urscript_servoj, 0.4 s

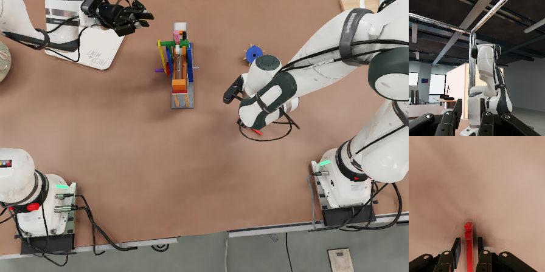R joints 56 11 1 -157 32 166 -22, 207 -213 15, -11 8 -99, 74 -66 -14, 28. L joints 2 36 -21 -108 -84 75 139, 437 98 354, -47 -81 35, -87 50 0, 28. Camera -210 -24 1088, 33 -2 -94, -9 -100 -1
servoj([0.9715, 0.1898, 0.0258, -2.7413, 0.5572, 2.8998, -0.3873]) # right
rq_move(177) # right
servoj([0.0327, 0.6322, -0.3633, -1.8818, -1.4596, 1.3139, 2.4252]) # left
rq_move(175) # left

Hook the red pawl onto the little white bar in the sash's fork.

servoj([0.9728, 0.1797, 0.0261, -2.7508, 0.5579, 2.9068, -0.3802]) # right
rq_move(179) # right
